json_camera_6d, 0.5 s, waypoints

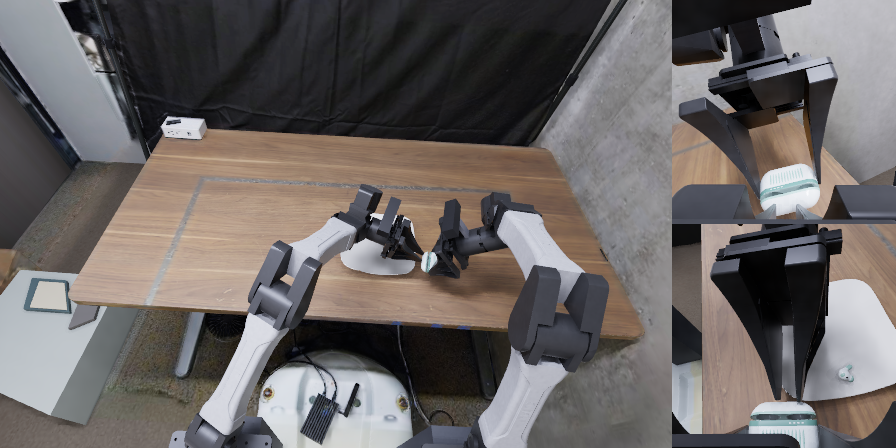R 248 98 858, -73 26 63, 28 -73 63, 58. L 208 81 867, 92 38 -11, -39 82 -42, 18. Camera 826, 3 -62 -78
{"right": {"position": [0.248, 0.098, 0.858], "rotation": [-0.621, -0.636, -0.458, 0.283, -0.727, 0.626], "gripper": 0.058}, "left": {"position": [0.208, 0.081, 0.867], "rotation": [0.075, -0.431, -0.899, -0.386, 0.819, -0.424], "gripper": 0.018}}

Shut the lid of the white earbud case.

{"right": {"position": [0.248, 0.098, 0.858], "rotation": [-0.618, -0.634, -0.466, 0.274, -0.729, 0.628], "gripper": 0.049}, "left": {"position": [0.208, 0.082, 0.861], "rotation": [0.056, -0.429, -0.902, -0.402, 0.817, -0.413], "gripper": 0.017}}
